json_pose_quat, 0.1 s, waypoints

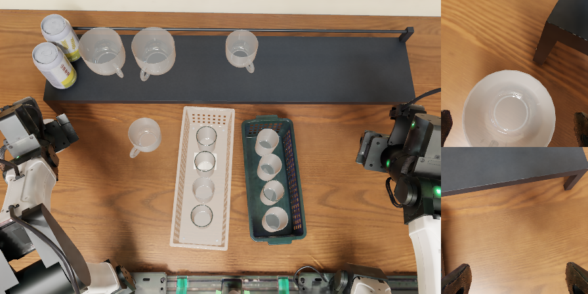R 294 -295 219, 62 -10 -78, -15 -99 0, 70. L 351 449 90, 56 32 -76, 48 -88 -1, 91. Camera 45 52 928, 31 -2 -95, 0 -100 3
{"right": {"position": [0.294, -0.295, 0.219], "rotation": [0.026, 0.940, -0.070, 0.333], "gripper": 0.070}, "left": {"position": [0.351, 0.449, 0.090], "rotation": [0.090, -0.910, -0.233, -0.332], "gripper": 0.091}}

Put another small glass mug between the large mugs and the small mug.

{"right": {"position": [0.295, -0.295, 0.219], "rotation": [0.027, 0.940, -0.068, 0.332]}, "left": {"position": [0.356, 0.455, 0.062], "rotation": [0.090, -0.912, -0.234, -0.325], "gripper": 0.092}}
